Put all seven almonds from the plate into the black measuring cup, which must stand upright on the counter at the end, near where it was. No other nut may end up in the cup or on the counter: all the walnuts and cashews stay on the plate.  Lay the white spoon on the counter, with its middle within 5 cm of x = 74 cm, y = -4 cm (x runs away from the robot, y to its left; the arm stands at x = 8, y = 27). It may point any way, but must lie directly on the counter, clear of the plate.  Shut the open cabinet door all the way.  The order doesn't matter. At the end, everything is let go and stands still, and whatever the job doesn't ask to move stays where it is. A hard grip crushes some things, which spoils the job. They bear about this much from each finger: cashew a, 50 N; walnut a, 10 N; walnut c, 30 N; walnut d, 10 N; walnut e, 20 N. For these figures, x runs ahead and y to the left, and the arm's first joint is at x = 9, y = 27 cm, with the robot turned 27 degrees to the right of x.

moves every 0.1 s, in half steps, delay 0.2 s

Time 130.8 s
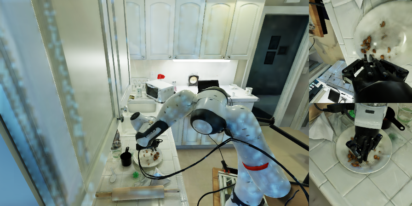C524 R502692460534592522406533509016e556567378

R512500510509504496500
R508496510508504498500
R508492510508504498500
R508492510508504498500
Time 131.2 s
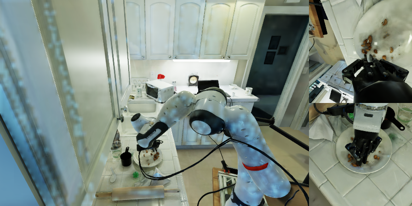C524 R503693460535591522406533510016e555568378

R506492509508504498500
R506492509508504498500
R506492509508504498500
R506492509508504498500
R506492509508502498500
R506494506507502497500
R505496503
R504498500
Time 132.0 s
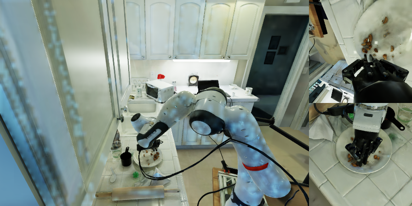C524 R504693461535591523406533512016e555568378

R504498500
R504498500
R503496502
R505496503
R504498500
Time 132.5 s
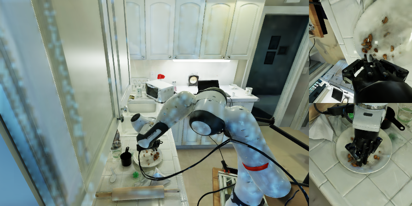C524 R504692461535590524406533512016e555568378

R504498500
R504498500
R504498500
R504498500
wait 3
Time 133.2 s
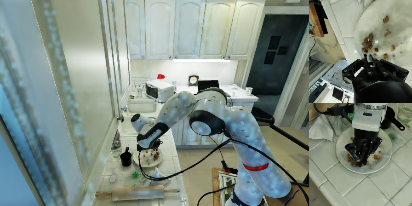C524 R504692462536590525407534513016e555568377

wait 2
R502502501
R505508503
R507512504
R507518504
R503518507
R502516508
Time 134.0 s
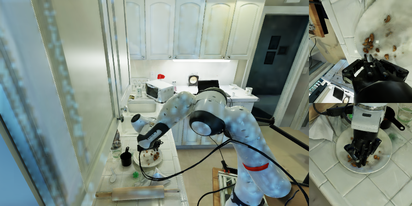C524 R506693461537590524407534513016e555568377

R499516502
R498514496
R496512495
R496512491
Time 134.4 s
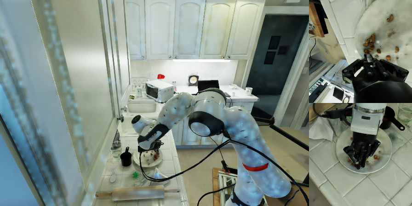C524 R506695462537590525407535513016e554568377

R495512485
R494510487
R494508491
R493506496
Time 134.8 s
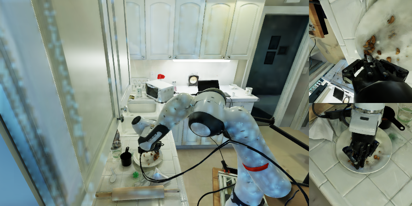C524 R507696460537589525407535513016e554568377

R494504498
R496504500
R496504500
R497504498
R497504498
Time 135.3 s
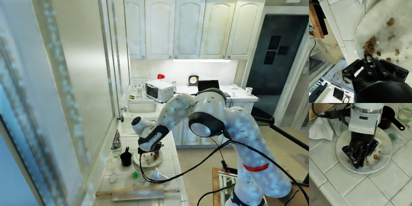C524 R506696460537590525407535513016e554568377

R497504498
R497502498
R497502498
R497502498
R497502498
R497502498
R497502498
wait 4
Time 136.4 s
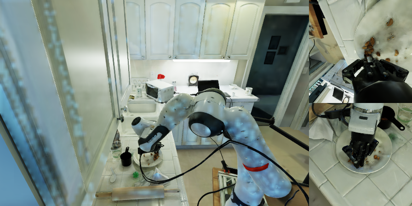C524 R506696460536590525407534513016e554568377

hold
hold
hold
hold
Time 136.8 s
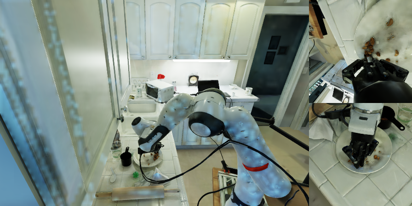C524 R506697460536590525407534513016e554568377

hold
R499498502503500499500
R500496504506500499500
R498496506506498499500
R499496509507498500500
R497496508506498502500
R496498507505498503500
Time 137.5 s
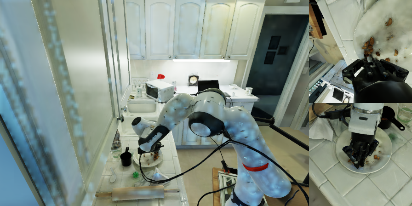C524 R506697460536590525407533514016e554569377

R497500505504498505500
R497500505503498507500
R499502502500498507500
R498500499497498508500
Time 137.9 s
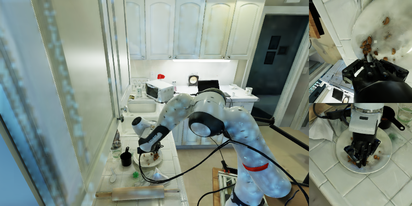C524 R504697461532591527405530513016e554568377

R502500494495500508500
R502498489491500506500
R506498487490500505500
R506498487489498502500
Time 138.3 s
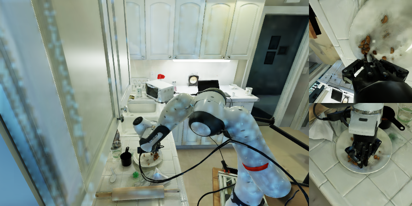C524 R503697461529592527405527514016e554568378

R506498487492496502500
R506498490493496500500
R506498490493496500500
R505498492494496501500
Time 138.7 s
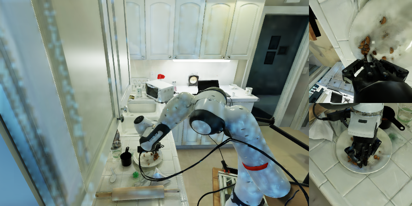C524 R503698461528593524404525514016e555568378

R505498492496496500500
R505498492496496500500
R505498492496494500500
R507498493496496500500
R506498494496496500500
R506498494496496500500
R506498494496496500500
R506498494496496500500
R506498494496496500500
R506498494496496500500
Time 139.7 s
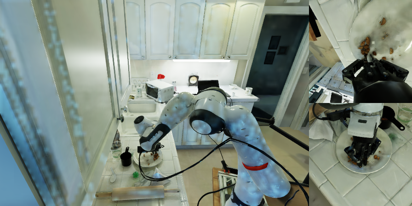C524 R503698460528593524404525514016e555567379

R505496496
R504496498
hold
hold
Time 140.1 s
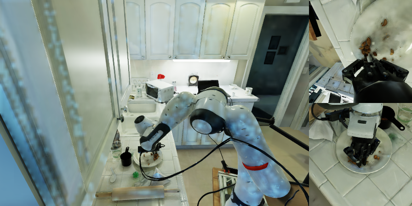C524 R503698460528593523404526512016e556567379

hold
hold
hold
R500500500500500500483
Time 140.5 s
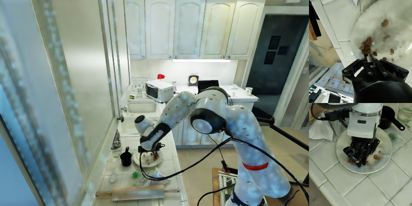C524 R503697460528593523404526512016e556567379

R500500500500500500483
R500500500500500500486
R500500500500500500494
R502500501500500500494
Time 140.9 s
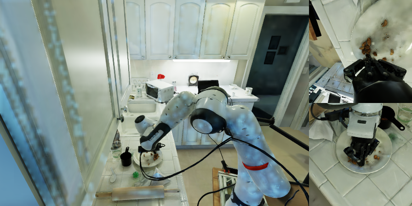C524 R503697460528593523404526512005e556566378

R502500501500500500494
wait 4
R493478500
R484456499
R460444489494486501494
R440436478489472502494
R423442468486462503494
R416450461483458504494
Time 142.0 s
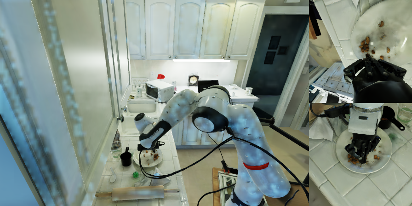C524 R499692459524594522403523505005e558565378

R436468471487468501494
R436472474486468503494
R432472473485466502500
R443478478487472501500
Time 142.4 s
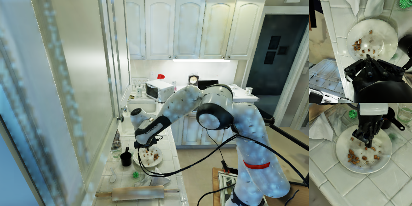C524 R488685454516597520403519485000e560563378

R435474475487470501500
R500500500500500500500
R500500500500500500500
R508504503
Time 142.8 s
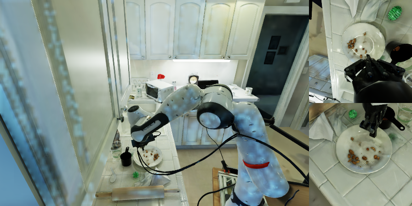C524 R481682450511598517406516471000e561563379

hold
hold
hold
hold
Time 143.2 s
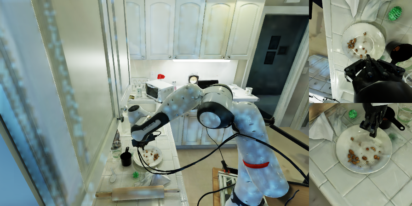C524 R482682451512598516405516472000e561562379

hold
R504512498497486501517
R510522499492472502517
R515530502488460504514
R518532505484454506506
R519530503483452508500
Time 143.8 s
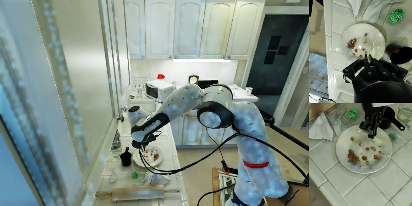C524 R483684450510598515409515462017e561562380

R517528499482450510500
R515528498482450510500
R514526497482450510500
R509518496487464506500
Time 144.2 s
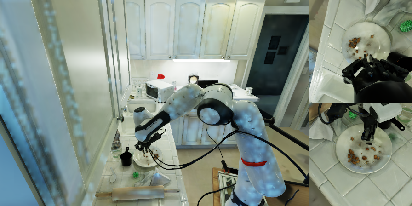C524 R486689451505600508421508440017e563562384

R504518498491476506500
R499518497495484504500
R498520496497488505500
R498524499497490505500
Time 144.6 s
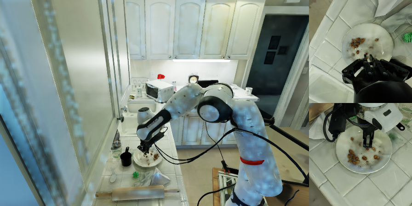C524 R487692451502600503431503428017e564562387

R501526503497492505500
R500526507498492503500
R497522508498494503500
R495520508
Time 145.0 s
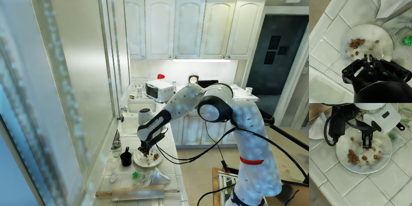C524 R488694450501600501434501425017e564562387

R493516507
R493516507
R493514507
R493514507
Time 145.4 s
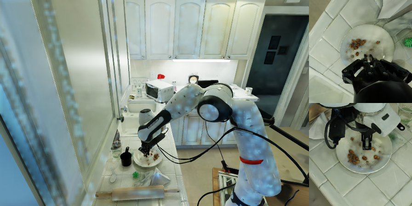C524 R488694450501600501435501424017e564563388

R493514507
R493514507
R493514507
R495514508
R496510507
R497506505
